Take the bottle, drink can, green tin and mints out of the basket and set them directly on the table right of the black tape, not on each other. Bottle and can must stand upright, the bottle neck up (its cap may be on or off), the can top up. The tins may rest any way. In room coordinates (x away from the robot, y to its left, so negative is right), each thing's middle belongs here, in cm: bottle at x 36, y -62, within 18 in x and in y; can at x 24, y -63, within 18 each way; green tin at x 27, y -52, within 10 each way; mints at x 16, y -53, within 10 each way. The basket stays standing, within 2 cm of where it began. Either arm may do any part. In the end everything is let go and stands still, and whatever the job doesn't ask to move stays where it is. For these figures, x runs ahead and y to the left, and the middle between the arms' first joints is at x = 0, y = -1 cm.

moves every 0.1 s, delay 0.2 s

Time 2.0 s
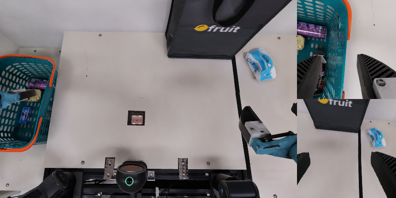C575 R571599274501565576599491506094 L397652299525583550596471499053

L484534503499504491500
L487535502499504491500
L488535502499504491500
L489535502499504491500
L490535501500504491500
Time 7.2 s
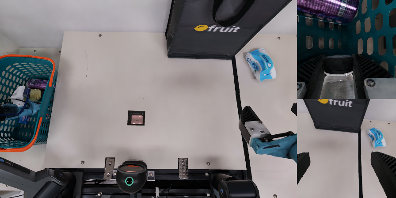C575 R571599274501565576599491506094 L390711303554574539582444491037

L493479499500501500490
L491466500500501501490
L490455501501502502490
L492443504502502504490
L494436506502503507490
L498431509503503509490
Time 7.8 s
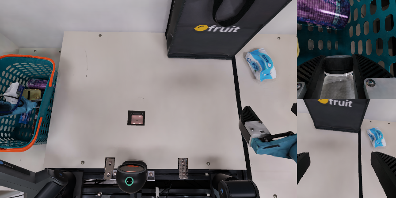C575 R571599274501565576599491506094 L388701304553575539584446491037

L503429511504504511490
L510431511504505512490
L513433510504505513490
L514445508504504511490
L514456506503504509490
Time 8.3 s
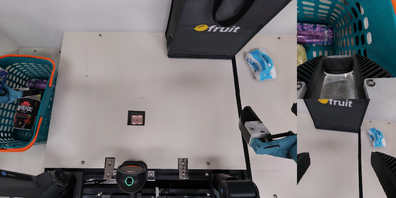C575 R571599274501565576599491506094 L388674309543580541590460484037

L509474502501502505490
L504486500500501503490
L500493499
L499495499
L499495499
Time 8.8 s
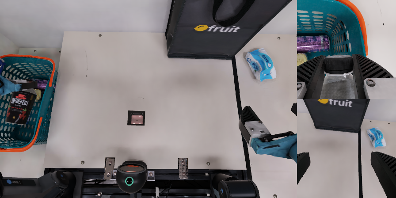C575 R571599274501565576599491506094 L392662311537583542593469479037

L499494499
L499495499
L500496500
L500498500
hold
